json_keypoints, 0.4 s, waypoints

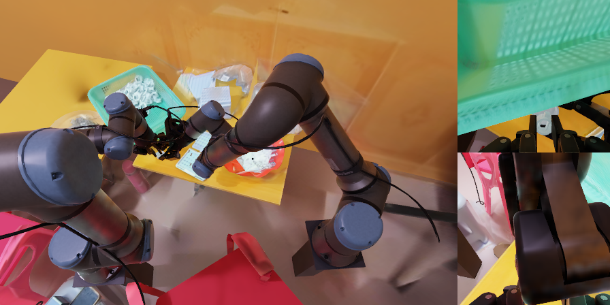R 389 216 18, -13 75 -64, 99 17 0, 37. L 381 228 44, 6 -16 -99, 34 -92 17, 19. Camera -193 -28 964, 52 -2 -86, -6 -100 -1
{"right": {"points": [404.8, 125.7, 95.5, 360.7, 211.4, 18.4, 417.0, 221.2, 18.3]}, "left": {"points": [374.6, 246.9, 162.3, 387.9, 209.5, 47.3, 374.5, 246.0, 40.7]}}

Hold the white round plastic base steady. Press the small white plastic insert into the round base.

{"right": {"points": [404.7, 126.0, 96.0, 379.0, 214.4, 18.4, 398.7, 217.9, 18.4]}, "left": {"points": [379.4, 244.2, 159.1, 389.8, 215.7, 42.5, 383.0, 234.2, 39.1]}}
